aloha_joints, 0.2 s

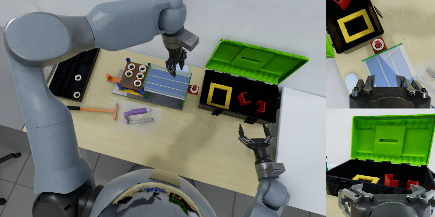R joints -93 76 59 117 18 -12 -35, 419 -331 117, 93 27 -26, 28 -96 0, 103. L joints 119 71 -78 -76 -52 12 68, 526 48 226, -6 -16 -98, -91 42 -1, 47. Camera 124 8 948, 30 8 -95, 25 -97 0
[2.070, 1.246, -1.369, -1.331, -0.904, 0.211, 1.179, 0.46, -1.627, 1.329, 1.027, 2.038, 0.320, -0.207, -0.606, 1.00]

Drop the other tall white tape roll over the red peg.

[2.080, 1.198, -1.343, -1.310, -0.854, 0.093, 1.214, 0.45, -1.627, 1.329, 1.027, 2.038, 0.320, -0.207, -0.606, 1.00]
